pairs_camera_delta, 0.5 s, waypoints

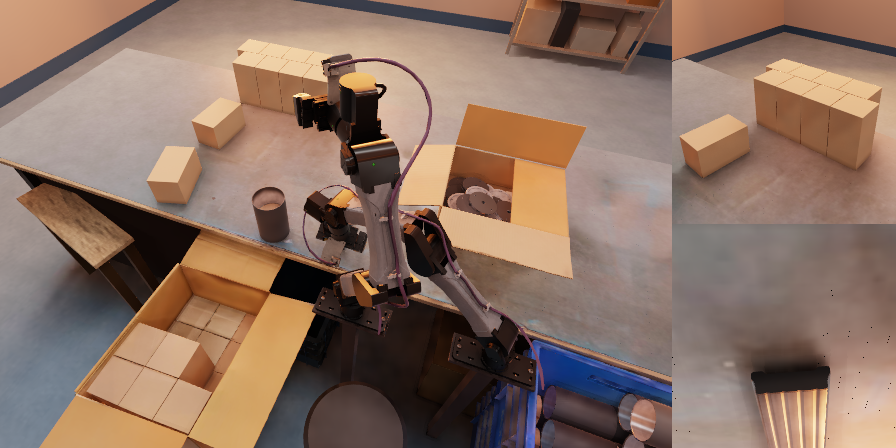R 21 55 1194, 9 36 93, -94 -29 20, 92. L -18 -261 773, -33 -67 67, 95 -25 21, 93. Camera 975, 0 -64 -77

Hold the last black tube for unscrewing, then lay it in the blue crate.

R: position x=-19 y=-29 z=-44 rotation rx=-7.7 ry=-9.3 rz=+28.2 grip=+1 | L: position x=+0 y=+0 z=+1 rotation rx=-0.1 ry=+0.0 rz=+0.0 grip=+1
